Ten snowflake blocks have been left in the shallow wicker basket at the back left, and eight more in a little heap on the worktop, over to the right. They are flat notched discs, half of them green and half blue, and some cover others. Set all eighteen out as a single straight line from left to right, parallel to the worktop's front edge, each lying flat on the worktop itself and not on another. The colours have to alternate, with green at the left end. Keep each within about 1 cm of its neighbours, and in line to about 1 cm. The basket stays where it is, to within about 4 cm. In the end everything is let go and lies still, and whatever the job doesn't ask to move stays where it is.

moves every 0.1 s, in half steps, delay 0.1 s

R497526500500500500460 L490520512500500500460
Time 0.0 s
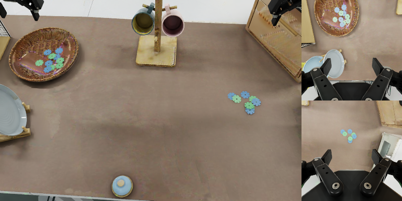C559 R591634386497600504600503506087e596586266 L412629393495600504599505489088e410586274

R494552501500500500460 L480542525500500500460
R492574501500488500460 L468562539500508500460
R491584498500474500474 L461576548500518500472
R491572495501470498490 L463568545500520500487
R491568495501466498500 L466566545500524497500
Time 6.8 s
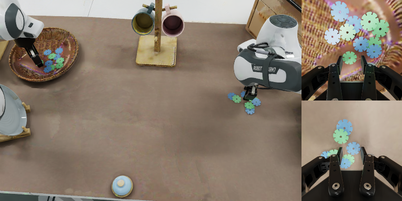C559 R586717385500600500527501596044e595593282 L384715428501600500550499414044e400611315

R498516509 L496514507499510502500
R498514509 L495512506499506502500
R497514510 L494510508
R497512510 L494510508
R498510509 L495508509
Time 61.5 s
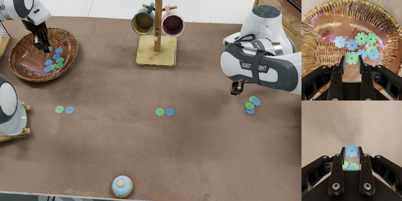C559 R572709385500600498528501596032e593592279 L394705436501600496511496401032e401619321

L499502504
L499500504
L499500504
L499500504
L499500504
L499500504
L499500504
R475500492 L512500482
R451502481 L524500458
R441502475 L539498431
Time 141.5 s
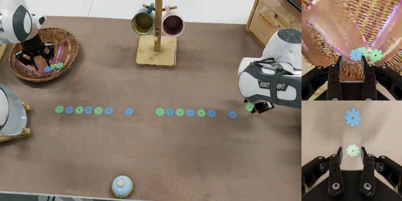C559 R586715372499600500464499593044e595588270 L392710418499600495592503538044e407605309

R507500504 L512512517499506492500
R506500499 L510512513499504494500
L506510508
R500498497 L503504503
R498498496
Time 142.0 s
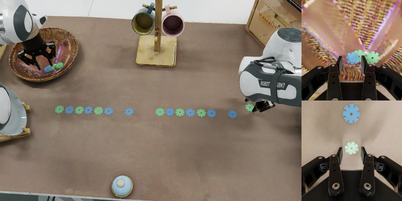C559 R587715373500600500463500593044e595588271 L393713421502600496593500536044e407606310

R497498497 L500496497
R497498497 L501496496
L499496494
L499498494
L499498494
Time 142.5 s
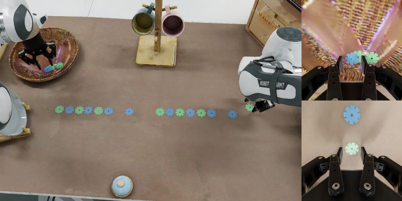C559 R587715373500600500463500593044e595588271 L393712421502600495593500536044e407607311

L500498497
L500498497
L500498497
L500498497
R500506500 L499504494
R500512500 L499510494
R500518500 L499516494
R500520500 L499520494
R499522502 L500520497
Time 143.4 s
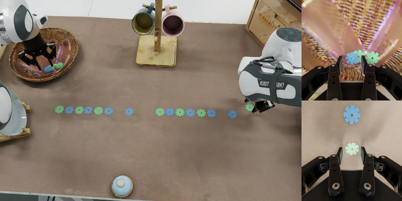C559 R587716372500600499463501593044e595588272 L393713420502600494593500536044e407607311

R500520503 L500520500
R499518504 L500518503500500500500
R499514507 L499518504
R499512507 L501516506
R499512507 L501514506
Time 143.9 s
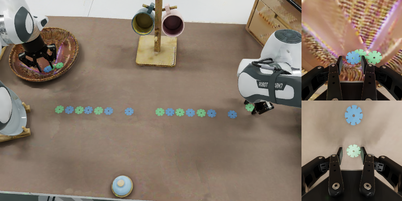C559 R587718372500600498463502593044e595589273 L393715419502600493593501536044e407607311

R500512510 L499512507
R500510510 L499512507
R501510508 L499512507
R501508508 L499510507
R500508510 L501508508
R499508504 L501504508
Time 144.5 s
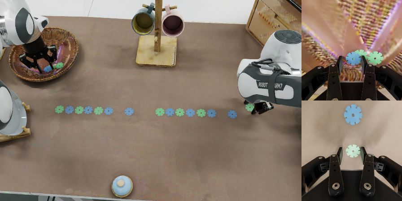C559 R587718372500600499463501593044e595589273 L393715419502600493593501536044e407607311

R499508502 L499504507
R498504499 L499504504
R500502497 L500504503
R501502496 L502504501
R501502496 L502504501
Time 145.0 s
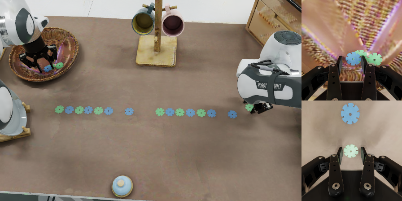C559 R587719373500600500463500593044e595589273 L393716420502600494593500536044e407607311

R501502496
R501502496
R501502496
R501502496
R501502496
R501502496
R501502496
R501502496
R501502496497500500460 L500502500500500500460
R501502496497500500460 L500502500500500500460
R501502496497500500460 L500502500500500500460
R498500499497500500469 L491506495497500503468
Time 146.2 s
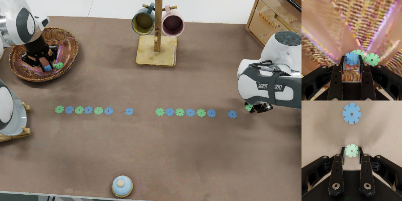C559 R587718373500600500464500593032e595589273 L394715420503600495593499536032e407607312

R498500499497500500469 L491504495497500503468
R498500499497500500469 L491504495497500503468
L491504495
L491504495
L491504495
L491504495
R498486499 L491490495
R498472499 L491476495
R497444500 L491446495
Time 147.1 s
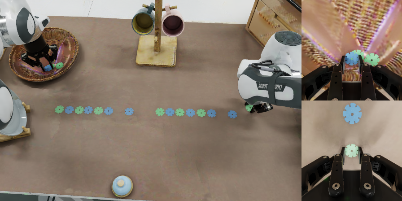C559 R587718371500600498464502593032e595588272 L394715421503600495593499536032e407607311

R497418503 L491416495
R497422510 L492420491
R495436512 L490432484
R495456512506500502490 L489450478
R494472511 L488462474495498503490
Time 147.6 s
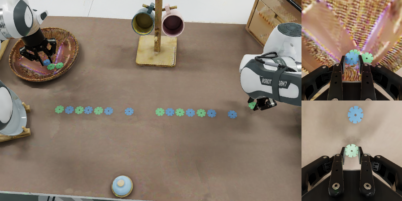C559 R588711371501600498464503593032e595587269 L395709423503600496593499536032e407606311

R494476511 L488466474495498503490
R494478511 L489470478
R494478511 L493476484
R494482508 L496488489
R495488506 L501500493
